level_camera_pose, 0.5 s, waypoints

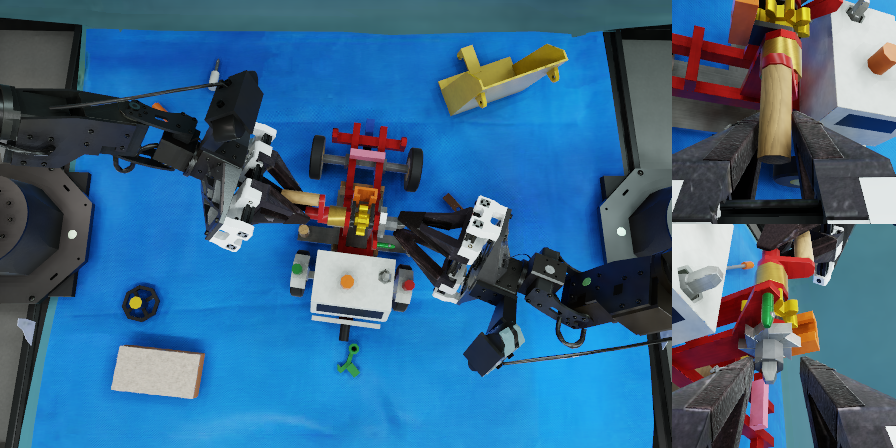R 87 525 117, -91 11 41, 6 -92 39, 26. L -34 525 141, 84 47 -28, -9 -37 -92, 13. Camera 657, 1 97 23, 100 -1 0
R522631279409511541506408539026 L492631285584547472491463408013

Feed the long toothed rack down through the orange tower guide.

R529633279408525529501425566027 L492631285584547472491463408000
